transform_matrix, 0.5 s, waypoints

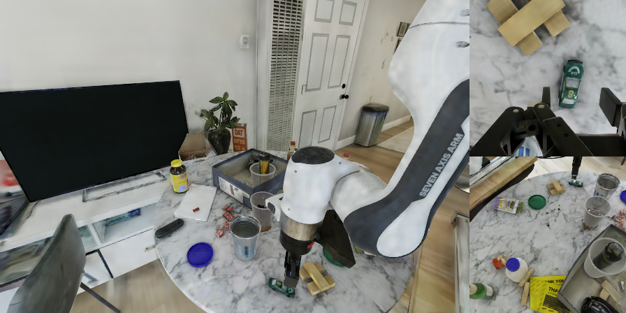R 381 314 75, 2 1 -100, -47 88 0, 55. Camera 246 619 567, 66 -61 -44, -69 -72 -3
matrix: -0.881 -0.472 0.023 0.381 -0.472 0.882 0.011 0.314 -0.026 -0.001 -1.000 0.075; gripper: 0.055

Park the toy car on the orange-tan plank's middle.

matrix: -0.936 -0.353 -0.001 0.390 -0.353 0.936 -0.003 0.325 0.002 -0.003 -1.000 0.046
